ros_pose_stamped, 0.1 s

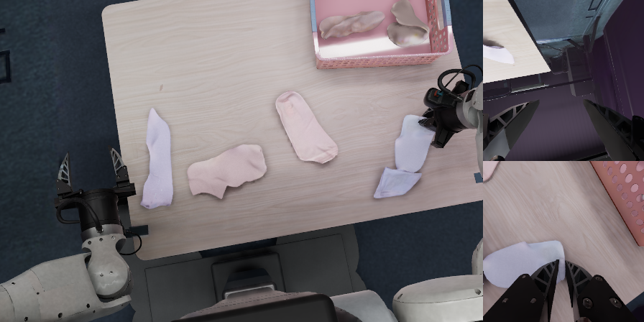R 320 -454 17, 14 21 -97, 82 -57 0, 9. L 345 263 132, 97 11 -23, -7 98 20, 75. Camera 139 -5 1077, 15 -3 -99, -17 -99 0
right_pose: {position: {x: 0.3198, y: -0.4544, z: 0.0169}, orientation: {x: -0.878, y: -0.462, z: -0.114, w: 0.061}}
right_gripper: {position: 0.0089}
left_pose: {position: {x: 0.3453, y: 0.2629, z: 0.1321}, orientation: {x: 0.035, y: 0.783, z: 0.100, w: 0.613}}
left_gripper: {position: 0.0752}

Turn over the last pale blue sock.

right_pose: {position: {x: 0.3198, y: -0.4535, z: 0.0218}, orientation: {x: -0.878, y: -0.462, z: -0.114, w: 0.061}}
right_gripper: {position: 0.0000}
left_pose: {position: {x: 0.3454, y: 0.2630, z: 0.1321}, orientation: {x: 0.036, y: 0.783, z: 0.100, w: 0.612}}
left_gripper: {position: 0.0760}
